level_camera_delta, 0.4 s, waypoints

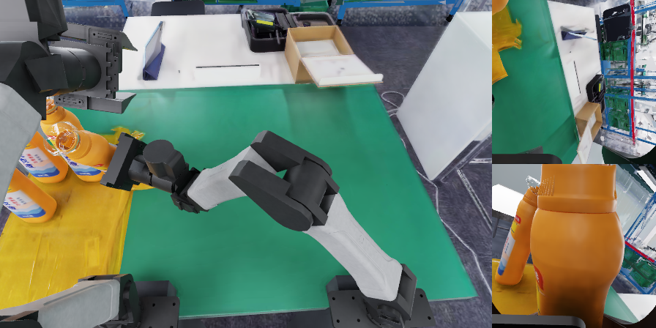R -305 560 409, -93 2 36, 32 -42 85, 63. L -198 325 430, -4 57 82, 14 -81 57, 74. Camera 736, 1 81 58, 100 -1 0

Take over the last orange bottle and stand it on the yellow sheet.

R451507467468469509460 L503505503499501500500
